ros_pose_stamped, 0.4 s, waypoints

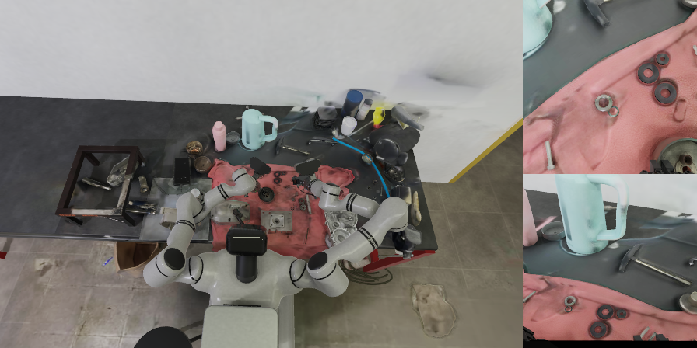R 448 -197 139, 61 22 -77, 34 -94 0, 19. L 426 -35 32, 31 -22 -93, -58 -82 0, 5. Camera -149 -36 1264, 47 0 -88, 3 -100 2
right_pose: {position: {x: 0.4484, y: -0.1971, z: 0.1389}, orientation: {x: -0.925, y: -0.163, z: -0.338, w: 0.058}}
right_gripper: {position: 0.0186}
left_pose: {position: {x: 0.4257, y: -0.0346, z: 0.0325}, orientation: {x: 0.935, y: -0.298, z: 0.184, w: 0.059}}
left_gripper: {position: 0.0049}

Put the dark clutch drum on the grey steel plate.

right_pose: {position: {x: 0.4481, y: -0.1970, z: 0.1390}, orientation: {x: -0.925, y: -0.163, z: -0.337, w: 0.058}}
right_gripper: {position: 0.0181}
left_pose: {position: {x: 0.4250, y: -0.0295, z: 0.0584}, orientation: {x: 0.936, y: -0.296, z: 0.181, w: 0.057}}
left_gripper: {position: 0.0000}
